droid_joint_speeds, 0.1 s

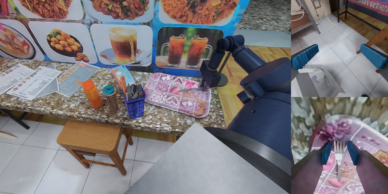R joints 117 -37 88 59 -133 95 103, 351 -759 23, 1 0 -100, -80 60 -1, 34. L joints -81 -95 98 -77 28 22 -25, 579 421 -158, 75 1 -66, -1 -100 -3, 91. Torso joints 557. Base. Head -42 50. Camera 133 -55 682, 48 -43 -76, -67 -74 -1

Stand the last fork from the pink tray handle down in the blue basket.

[0.00, 0.00, 0.00, 0.00, 0.00, 0.00, 0.00, 0.63, 0.00, 0.00, 0.00, 0.00, 0.00, 0.00, 0.00, 0.01, 0.000, 0.000, 0.000, 0.00, 0.00, 0.00]
